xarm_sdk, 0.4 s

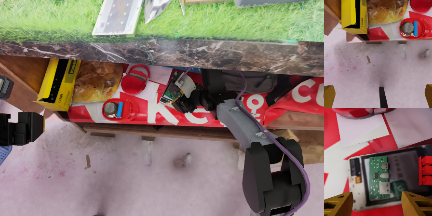R 487 -55 42, 32 61 -72, 86 -51 -5, 48. L 276 320 306, 45 -2 -89, 0 -100 3, 93. Camera 155 -20 760, 37 3 -93, 8 -100 0
right.set_servo_cartesian([487.2, -54.8, 41.6, -175.9, -43.5, 56.7])
right.set_gripper_position(435)
left.set_servo_cartesian([276.5, 319.7, 305.6, 178.3, -27.0, 1.0])
left.set_gripper_position(850)

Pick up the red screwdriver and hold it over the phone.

right.set_servo_cartesian([486.8, -123.8, 79.5, -183.0, -47.6, 67.6])
right.set_gripper_position(442)
left.set_servo_cartesian([276.4, 319.7, 305.7, 178.3, -27.0, 0.9])
